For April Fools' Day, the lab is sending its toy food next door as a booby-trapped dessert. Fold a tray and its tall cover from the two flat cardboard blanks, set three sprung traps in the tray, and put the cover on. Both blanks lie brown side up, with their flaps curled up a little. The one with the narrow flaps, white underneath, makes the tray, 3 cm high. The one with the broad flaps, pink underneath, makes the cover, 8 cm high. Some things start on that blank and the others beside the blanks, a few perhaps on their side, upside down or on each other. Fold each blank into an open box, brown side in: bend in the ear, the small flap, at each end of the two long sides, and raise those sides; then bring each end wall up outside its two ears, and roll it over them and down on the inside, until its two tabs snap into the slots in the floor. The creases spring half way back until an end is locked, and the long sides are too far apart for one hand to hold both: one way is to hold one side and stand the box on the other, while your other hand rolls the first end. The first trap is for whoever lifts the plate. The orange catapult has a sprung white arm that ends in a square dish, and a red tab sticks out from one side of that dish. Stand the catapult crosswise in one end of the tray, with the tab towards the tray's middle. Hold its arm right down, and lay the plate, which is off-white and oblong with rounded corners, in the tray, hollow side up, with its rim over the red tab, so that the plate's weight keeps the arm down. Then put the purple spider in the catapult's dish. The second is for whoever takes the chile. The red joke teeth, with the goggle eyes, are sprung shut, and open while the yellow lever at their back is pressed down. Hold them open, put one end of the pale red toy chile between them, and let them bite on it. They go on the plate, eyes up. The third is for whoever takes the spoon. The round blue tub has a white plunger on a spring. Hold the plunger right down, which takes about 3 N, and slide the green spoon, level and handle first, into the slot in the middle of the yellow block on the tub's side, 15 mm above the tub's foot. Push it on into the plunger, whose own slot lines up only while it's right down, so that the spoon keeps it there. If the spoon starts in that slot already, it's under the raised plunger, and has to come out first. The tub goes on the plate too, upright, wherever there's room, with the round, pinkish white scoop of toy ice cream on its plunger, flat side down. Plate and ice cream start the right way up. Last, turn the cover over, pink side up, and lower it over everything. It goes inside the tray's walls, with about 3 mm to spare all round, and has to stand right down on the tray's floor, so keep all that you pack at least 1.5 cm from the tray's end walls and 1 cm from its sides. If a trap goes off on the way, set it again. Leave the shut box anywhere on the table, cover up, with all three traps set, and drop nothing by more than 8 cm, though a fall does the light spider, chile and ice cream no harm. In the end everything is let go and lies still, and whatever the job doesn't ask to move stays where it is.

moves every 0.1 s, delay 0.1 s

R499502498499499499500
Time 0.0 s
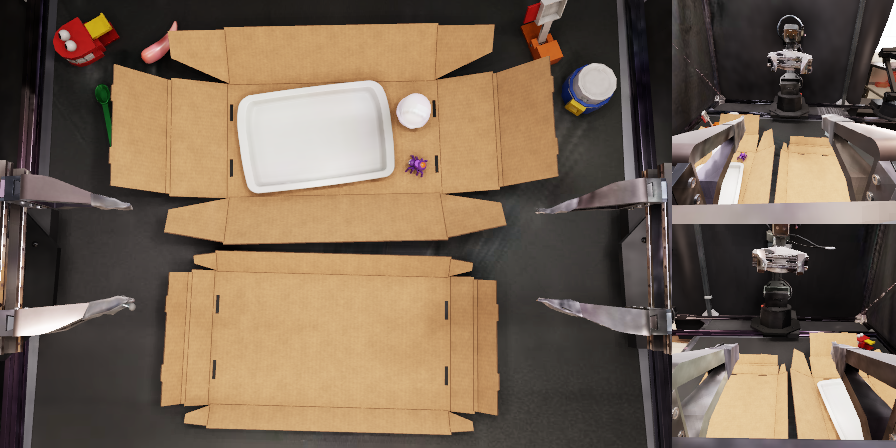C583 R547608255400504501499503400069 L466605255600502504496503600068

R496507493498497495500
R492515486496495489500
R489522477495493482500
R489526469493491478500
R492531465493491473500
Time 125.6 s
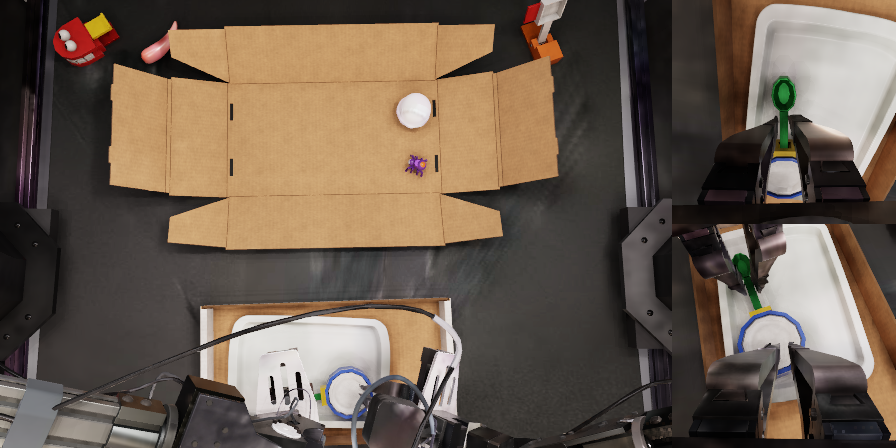C583 R514666218434574515476498403007 L494675212501600500514499401007

R506493537490512496506 L498499499500500500514
R507493537490512496506 L498500500500500500514
R505493534490511497500 L498500500500500501511
R505494537490512496506 L498499500
R506494537489513496506 L497500499
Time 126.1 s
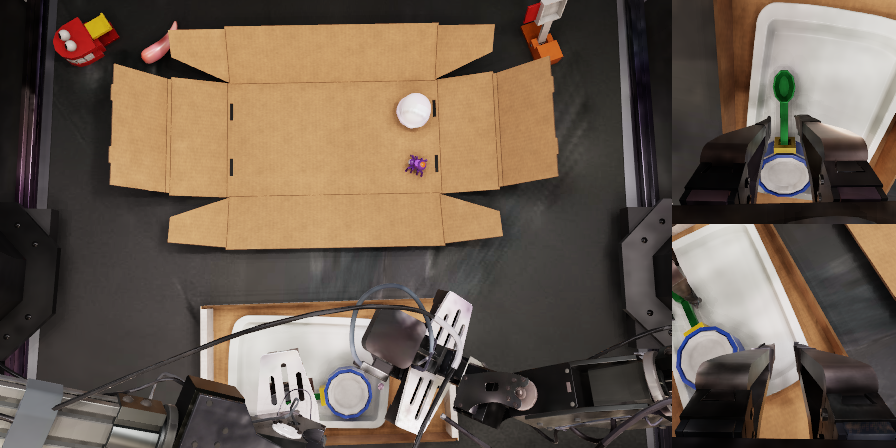C583 R517665234443581515459488410014 L494675212501600500514499401020

R506495533491512496500
R506494536490513497507 L500488499
R507495538490513496506 L500477500
R506494534491512497500 L500475499
R506495536491513496507 L500468499
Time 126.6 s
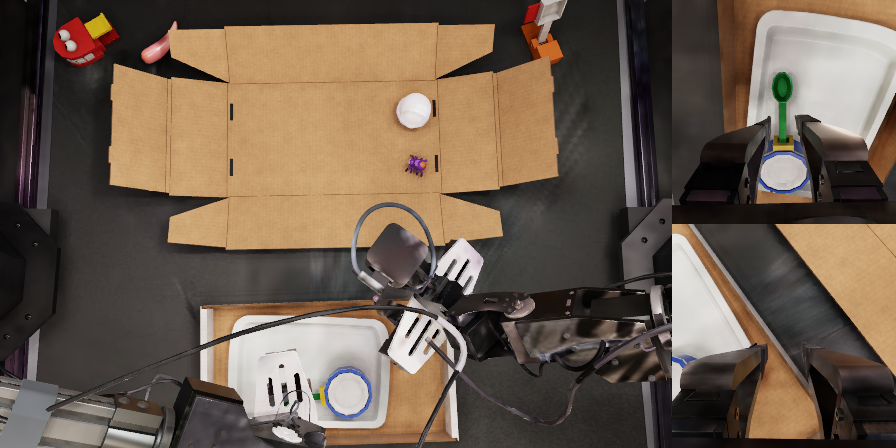C583 R520665248453588513443481420024 L493672212499600500514500401020

R505493536491513496507 L501461499
R503492534492513497500 L501462499
R502491537492514497506 L496464508500496499500
R502491538493514497506 L491465516500492499500
R501490535494513498500 L490469518500491499500
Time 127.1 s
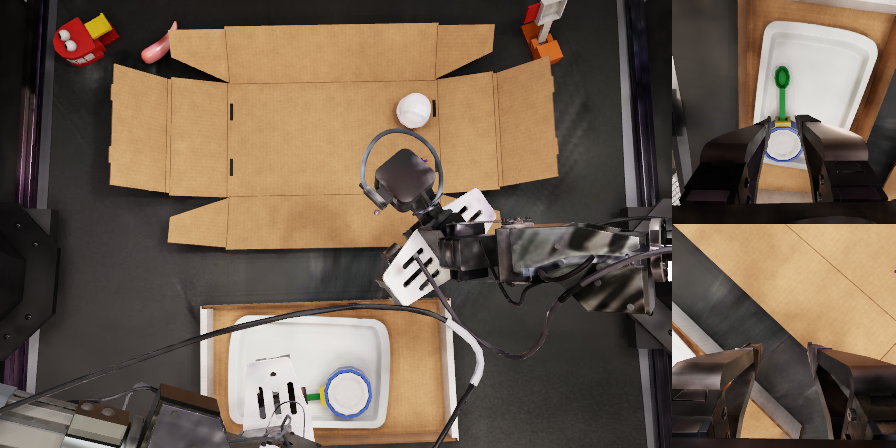C583 R524666262465593510428479434034 L493658212500600500516500401020

R502492537495514497506 L485481527500488500506
R503494539495514495506 L479492533500485501506
R502495535495512495500 L481497533500485501500
R504496538496513495507 L480500534500485501500
R505496540496514495506 L478502535500484501500
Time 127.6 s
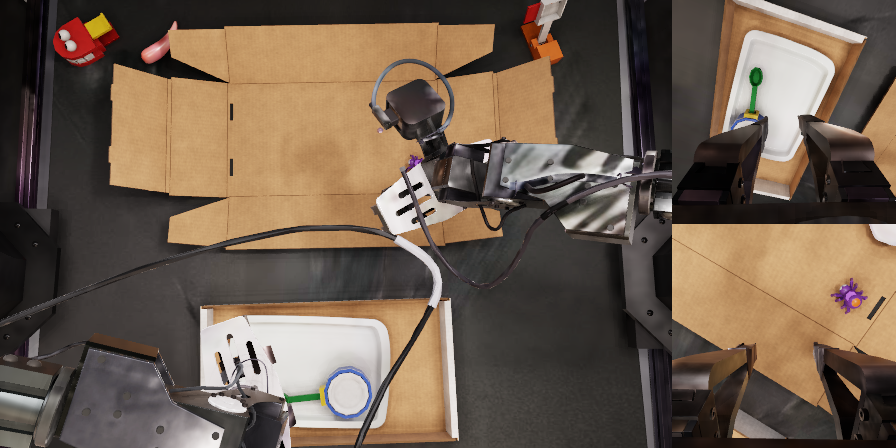C583 R527664277475596508414482452043 L486650223501600499534499406025

R503496536496513496500 L480503532500485500500
R504496538496514495507 L479503533500485501507
R505496539496514495507 L478504534500484501507
R504496536496513495500 L480504532501485501500
R504496538496514495506 L479504533500485501500
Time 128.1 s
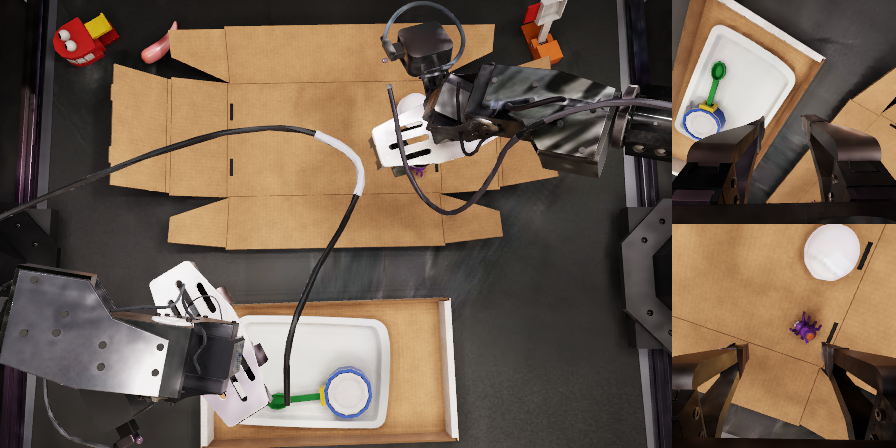C583 R530664291486599505405488470053 L478649237502600499554498416032

R504497538496515495506 L477505534500484502500
R504497535497513495500 L479505531500485502500
R504503531497514495506 L479505531500485502507
R502508525498513495506 L478505531500485502507
R501510521498512496500 L479506530500486502500
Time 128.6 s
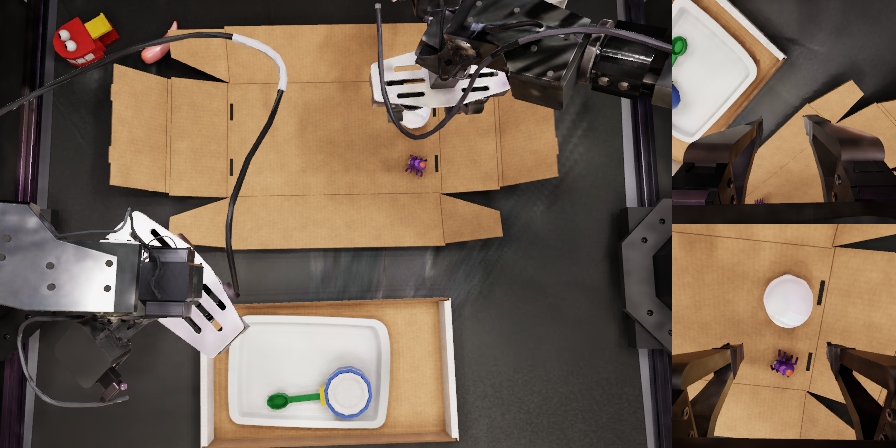C583 R533665304497600501401497490063 L470649250502600500571498429036

R500505517499508498500 L486506520500490502500
R499500512500504500500 L488506515500492502500
R498497509 L488506514500493502500
R497495506 L488506514500493502500
R497496506 L489506513500493502500
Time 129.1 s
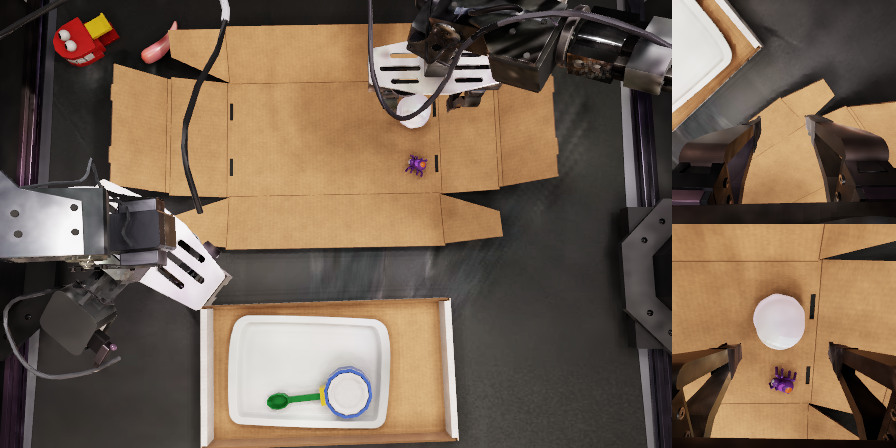C583 R534668307501600499400501497064 L464649259502600500580498440038

R497496506 L490506511500494502500
R498497506 L491506509500495502500
R499498503 L491506508499495502500
R499499502 L492506508500495502500
L492507508500495502500
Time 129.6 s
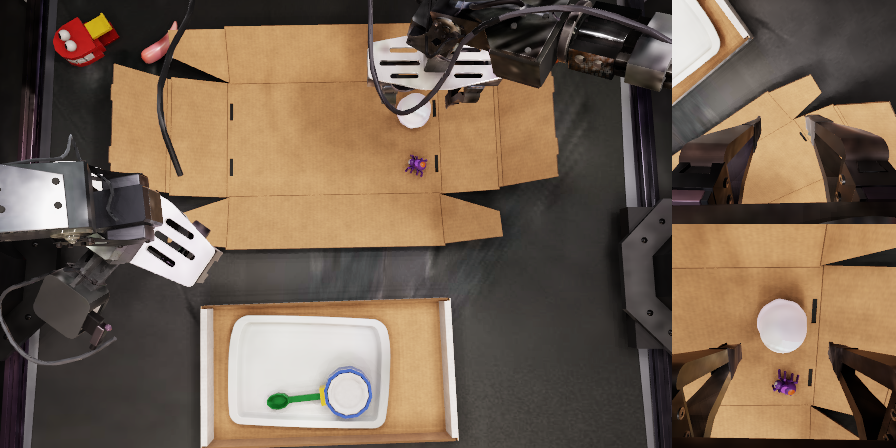C583 R533667308500600499400500498064 L462649263502600500584498445038

L493507505500497502500
L494506503499498502500
L495507500499499503500
L496507500
L497506500
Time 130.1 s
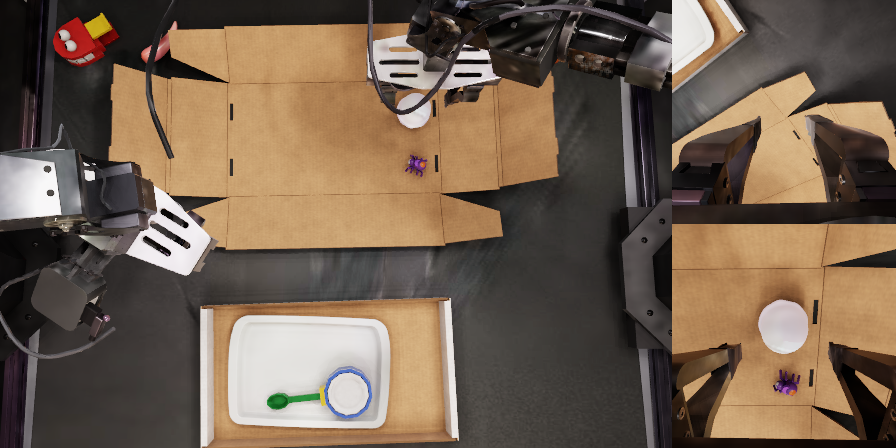C583 R533667308500600500400500498064 L461649265503600500585498448038

L496507499
L497506499
L498505500
L498503500
hold
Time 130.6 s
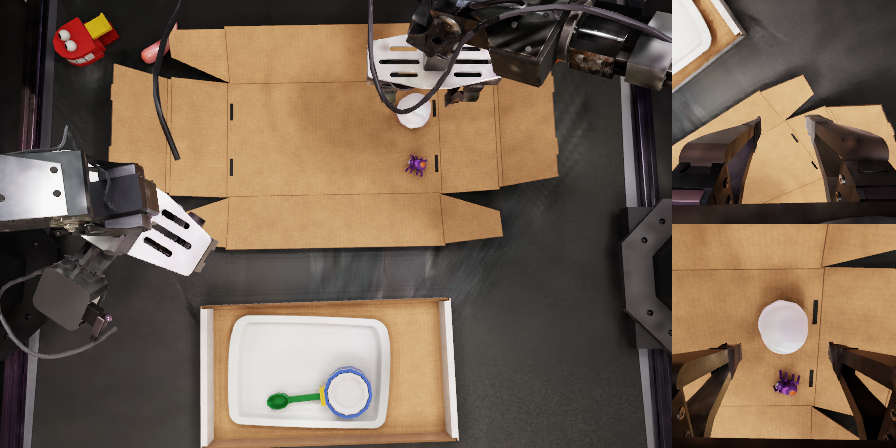C583 R533667308500600500400500498064 L460650265501600500586499448038

hold
L493500513500494500506
L485500525500488500506
L484499529500486499500
L490497518500469499500
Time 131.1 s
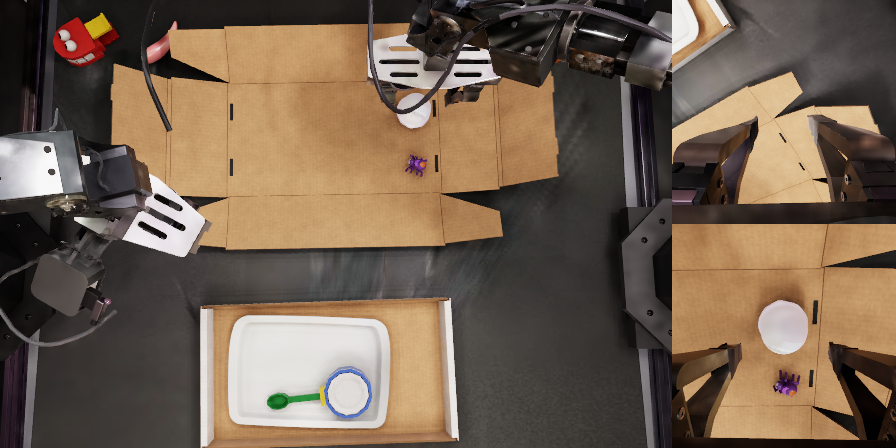C583 R533667309500600500400500499064 L457651269499600499590500455043

L497498507500453499500
L500498501501444499500
L501497500501443499500
L501497500500443499500
L501497500500443499500
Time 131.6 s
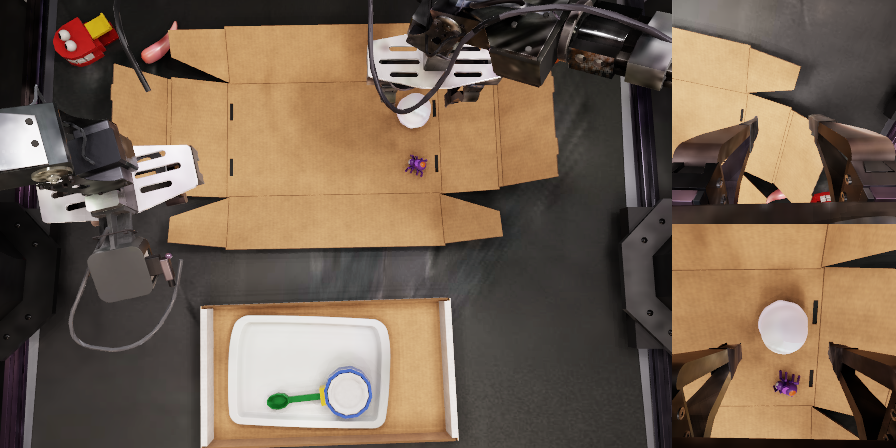C583 R533667309500600500400500499064 L455651273499600499595501532043

L501497500500442499500
L501497500500442499500
L493497513501457499500
L486497526501473499500
L485497529501484499500
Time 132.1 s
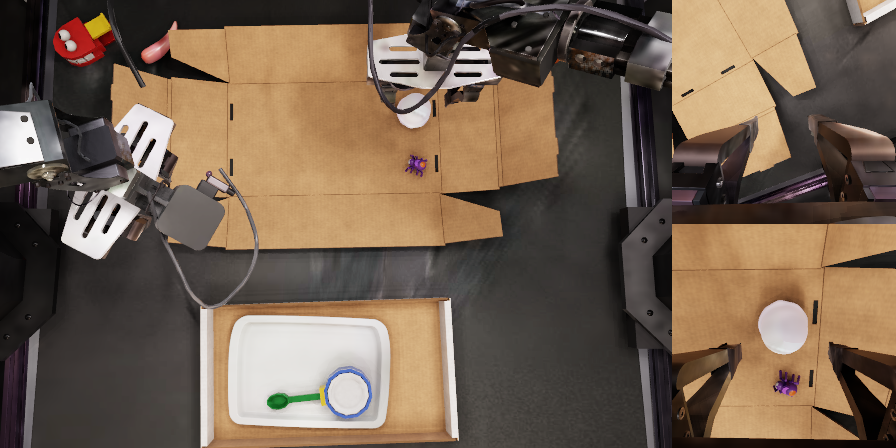C583 R533667309500600500400500499064 L453651274499600499541501591043

L483497532501485498507
L482497533501485498507
L484497531501486498500
L484497531501486499500
L483497533502486499500
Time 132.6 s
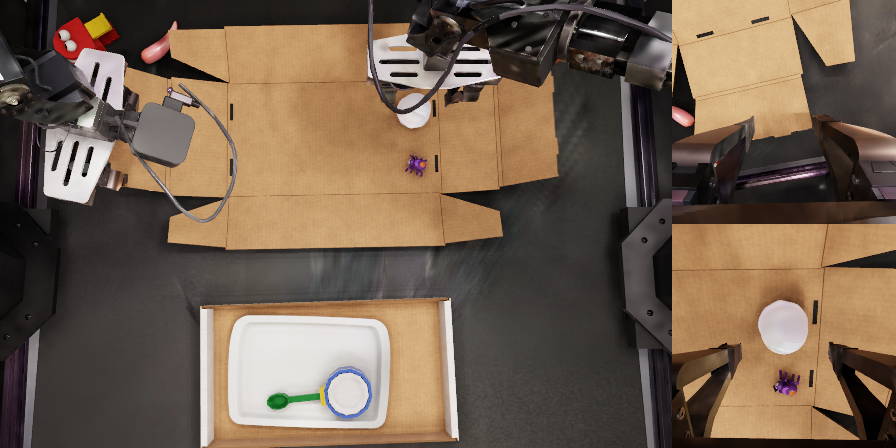C583 R533667309500600500400500499064 L444651287499600498518502598050

L485496531502487499500
L484496533502486499507
L484496536502486498507
L487496534502487498500
L486495535502486498500
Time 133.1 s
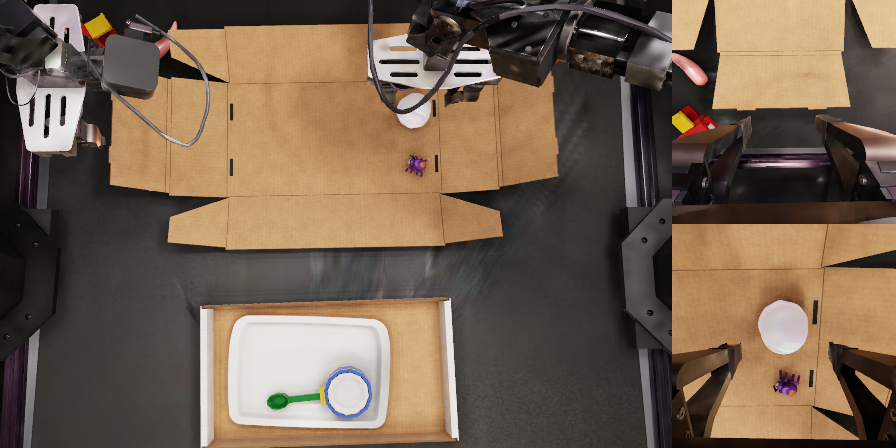C583 R533667309500600500400500499064 L435652300499600498496502600056

L486495537502486499500
L488495535502487499500
L487494536503486499507
L485494537503485499507
L487495535503487499500
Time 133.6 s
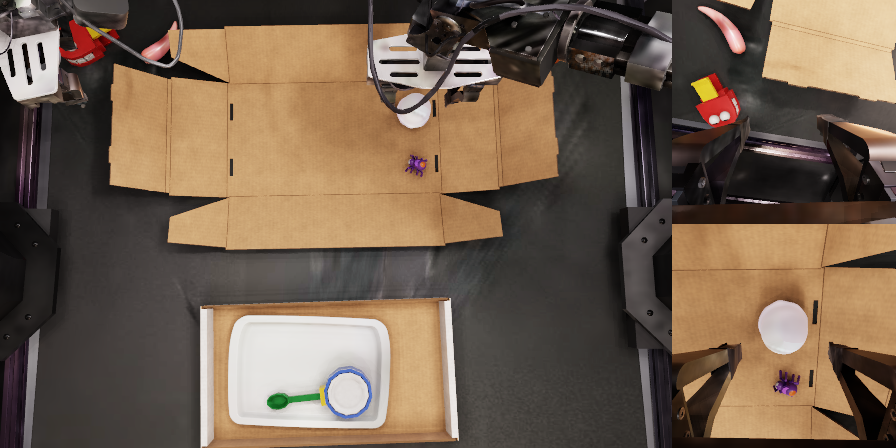C583 R533667309500600500400500499064 L428652312499600498475502597061

L485496537502486499500
L485497538502485499500
L485497535503486499500
L487507533503488499506
L490513530503489499506
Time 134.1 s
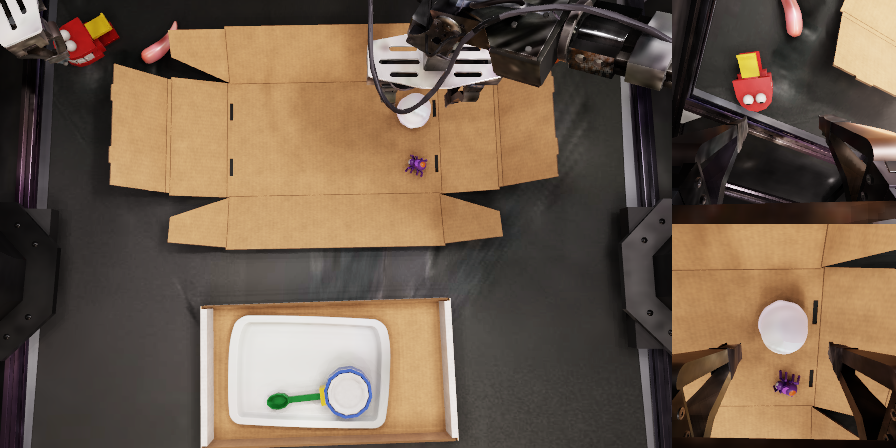C583 R533667309500600500400500499064 L419653325499600497455502589064

L491517528503490499500
L495509521503494499500
L499508515504497499500
L502509510504499499500
L503510507503500499500
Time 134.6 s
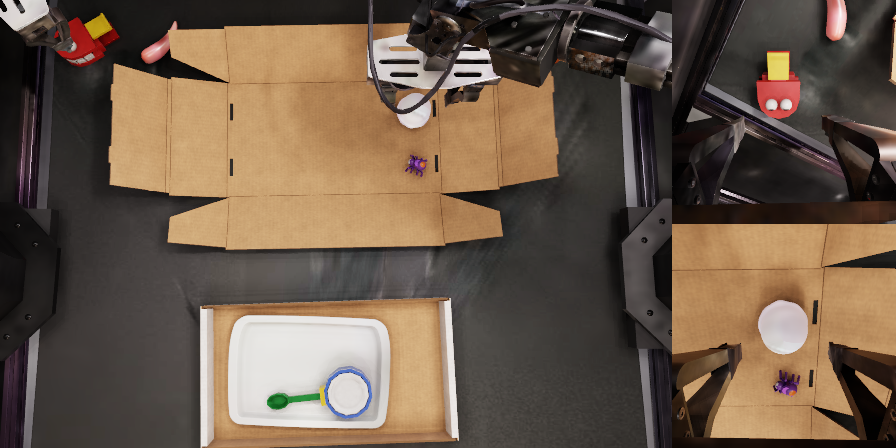C583 R533667309500600500400500499064 L415661332499600498446502584068

L501510504
L501509503
L501507503
L500506503
L500506503
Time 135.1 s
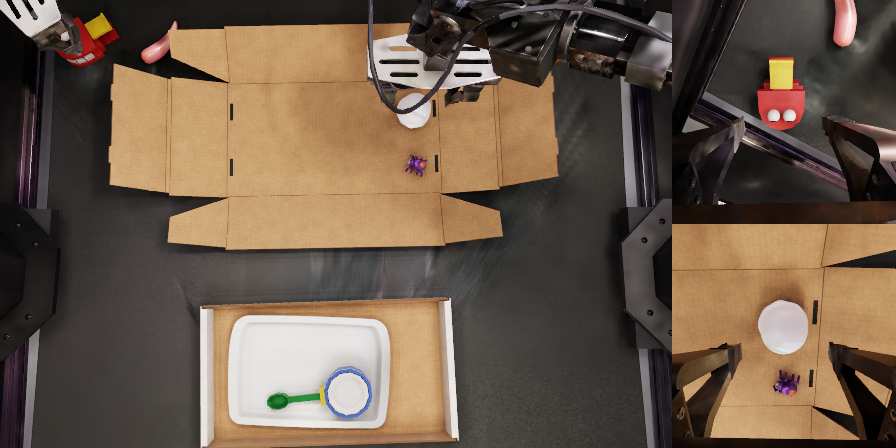C583 R533667309500600500400500499064 L416666333500600498446501584068

L501507503
L501504502
L501501502
L501499502
L500498503
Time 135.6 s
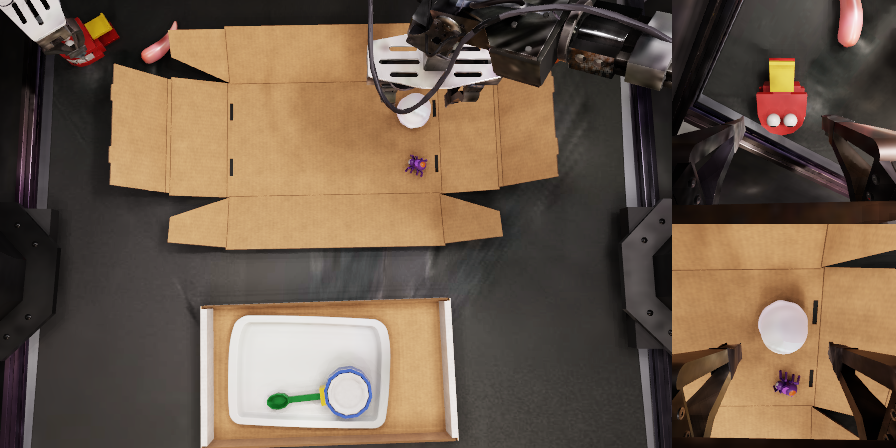C583 R533667309500600500400500499064 L416668333500600498446501584068

L501497502
L501498501
L500497502
L500498502
L500497501
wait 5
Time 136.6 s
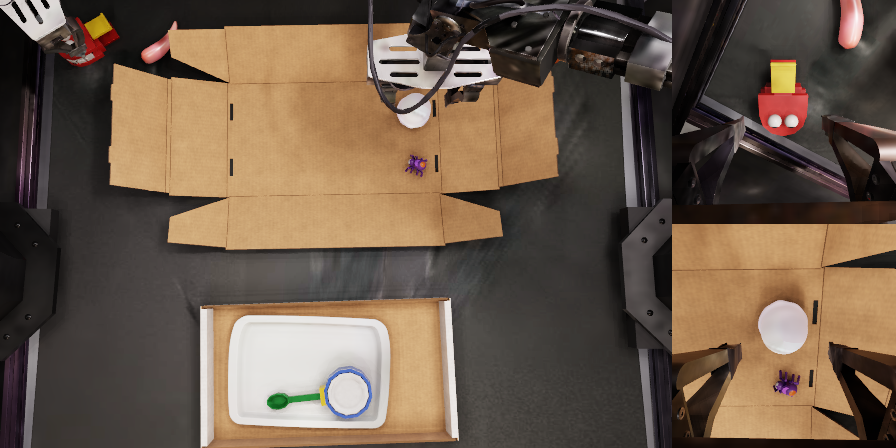C583 R533667309500600500400500499064 L416668333500600500446500584068

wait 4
R500508500 L500508500
R500514501 L501515500
R501514500 L500516499
R503515498 L499517498
R504515498 L499517497
R505516498 L499517497
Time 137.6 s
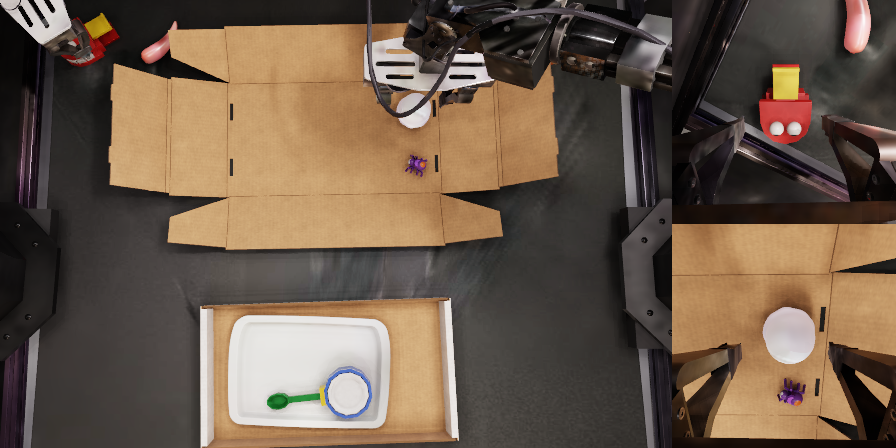C583 R532670309499600501400499498064 L416671334501600501446499584068

R504514498 L499516497
R505513497 L499515498
R505513498 L499514498
R505513497 L499515496
R505511498 L499512497
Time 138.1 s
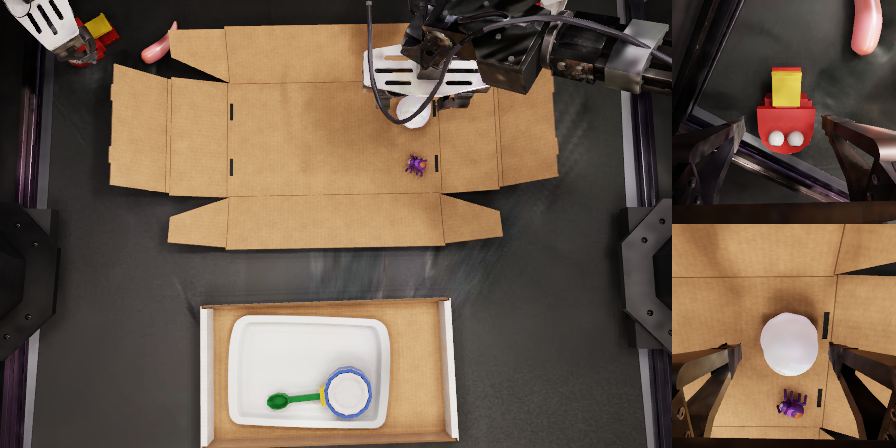C583 R532674309499600500400499498064 L416675334501600501446499584068

R504508497 L498510497
R505506498 L498508496
R504505497 L499506497
R504505497 L499506497
R505505498 L499506497
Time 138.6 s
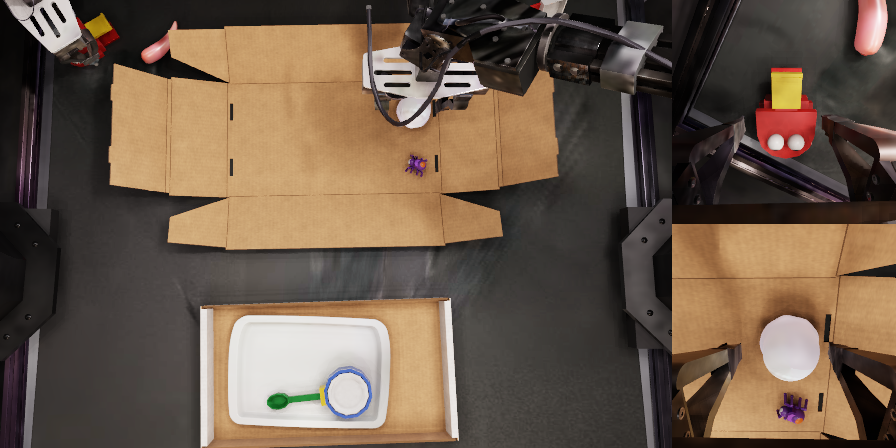C583 R532676309499600500400499498064 L416677334501600501445499584068

R504503498 L499504498
R502502499 L499503498
hold
hold
hold
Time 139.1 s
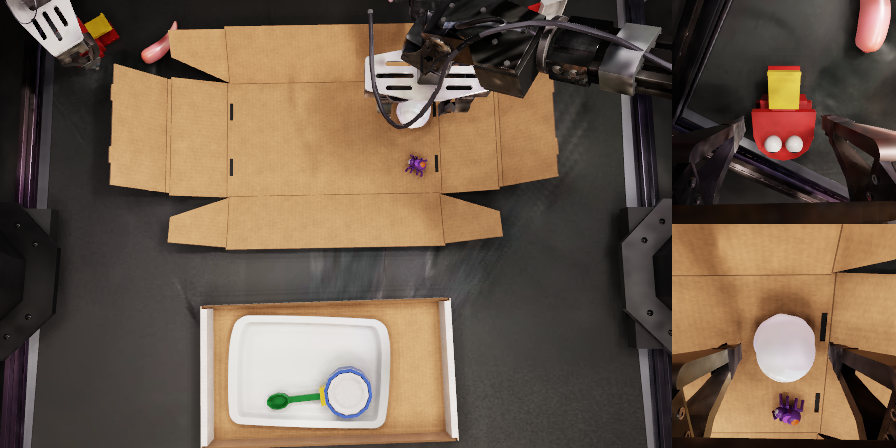C583 R533677309500600500400500498064 L416678333500600500446500584068

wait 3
R500499500501500500460 L500499500500499500460
R500499500501500500460 L500499500500500500460
R499499499500500500460 L500499500500500500460
R499499500500500500460 L500499500500500500460
R499499500500500500460 L500499501500500500460
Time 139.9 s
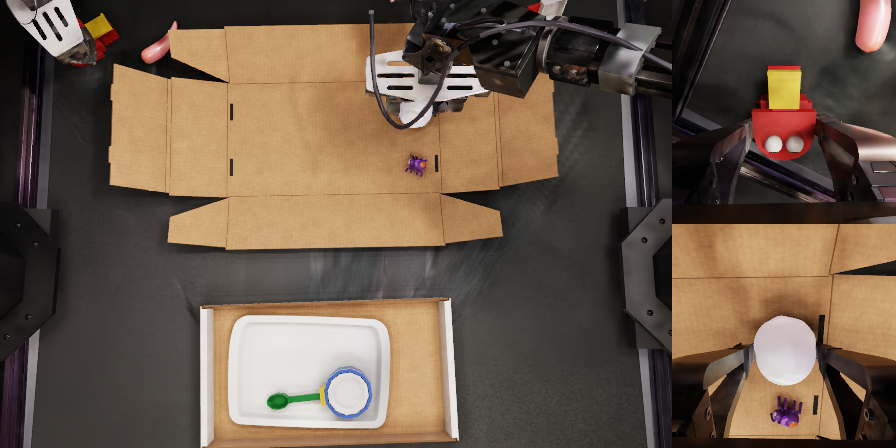C583 R533677309500600500400500499045 L416678333500600500446500584050

R499499500500500500460 L500500500500500500460
R499499500
R498499500
hold
hold
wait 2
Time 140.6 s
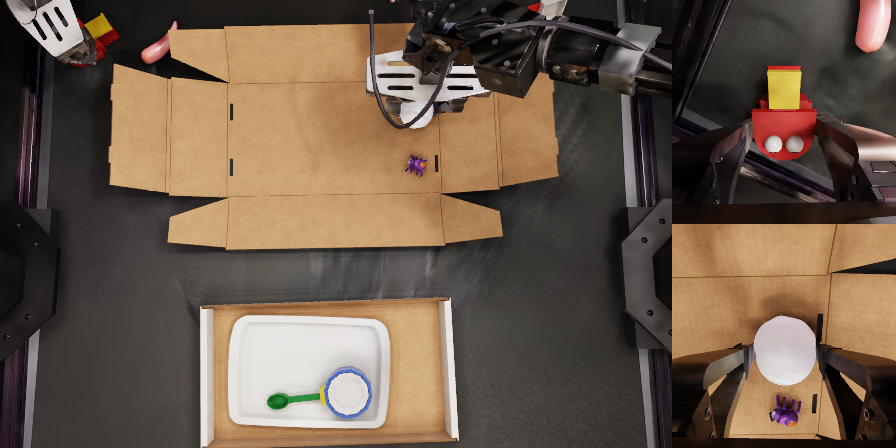C583 R533677309501600500400501499045 L416678333500600500446500584050

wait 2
R499480499
R499460499
R496451484
R489449471
R486466459
R486480456
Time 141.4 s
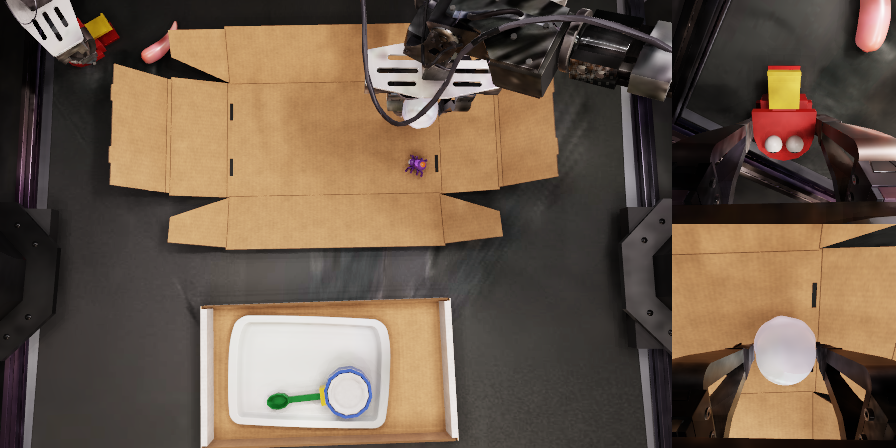C583 R532664303502600499400502500045 L416678333500600500446500584050

R488490457
R494495470
R495496471
R495496467
R493497459
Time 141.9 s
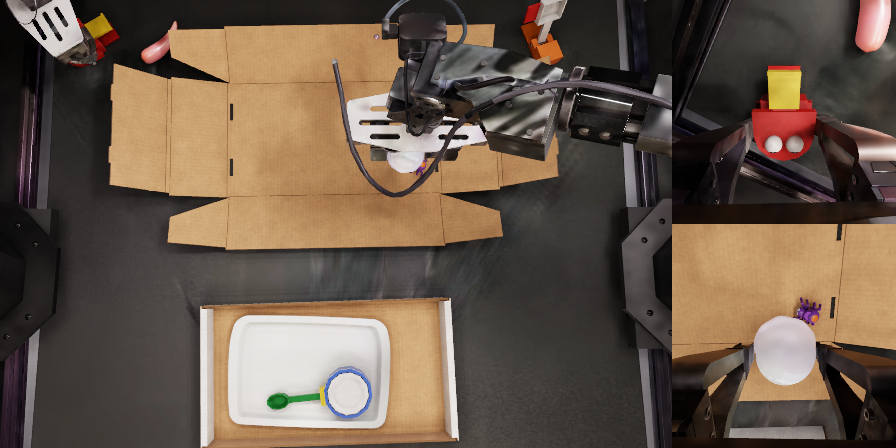C583 R527661288501600500400501500045 L416678333500600500446500584050

R494497468
R495497469
R494497467
R492498460
R495498468
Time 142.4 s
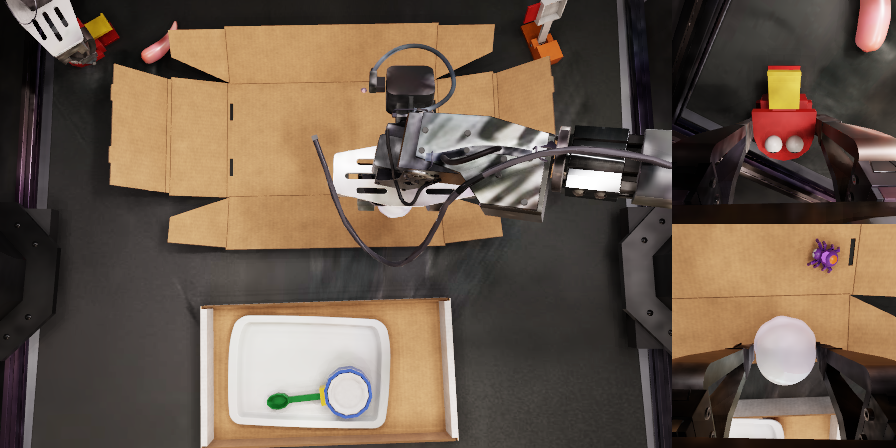C583 R523660273501600500400501500045 L416678333500600500446500584050

R495498470
R493498467
R491498461
R493499469
R493501470
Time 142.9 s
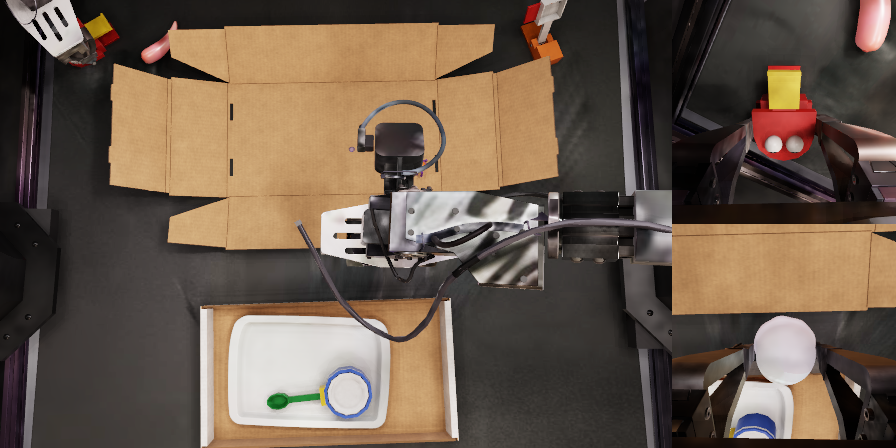C583 R520660258500600500400500499045 L416678333500600500446500584050

R492501468
R490501460
R493500469
R493501470
R492500468500500501490
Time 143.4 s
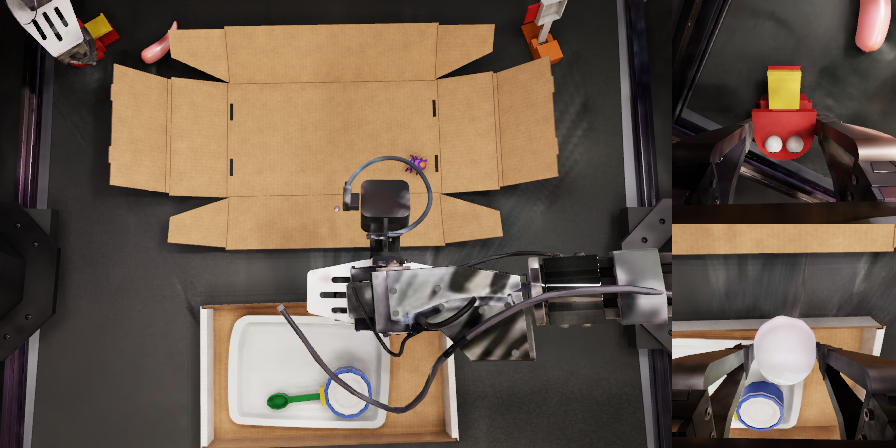C583 R517660244500600500400500499045 L416678333500600500446500584050

R490501461
R493500468
R493501470
R493501469
R492501466
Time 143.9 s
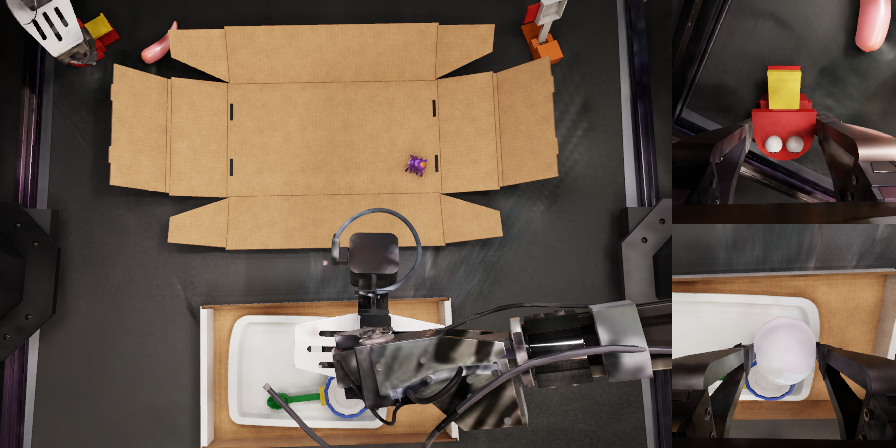C583 R514660231499600500400499500045 L416678333500600500446500584050

R493501469
R495503476
R496506483
R496506486
R497505488
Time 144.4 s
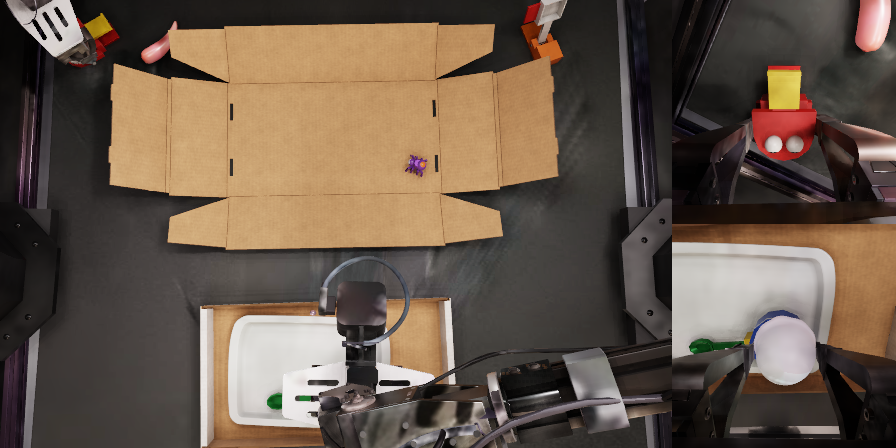C583 R511661220499600500400499499045 L416678333500600500446500584050

R498504489
R498503490
R499503491
R499504492
R499504492
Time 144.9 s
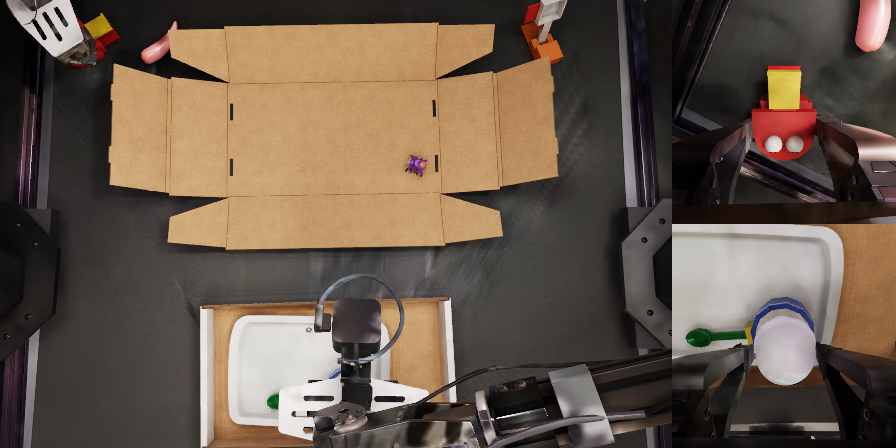C583 R510663216500600500400500499045 L416678333500600500446500584050

R499502495
R500501496
R500499498
R500499498
hold
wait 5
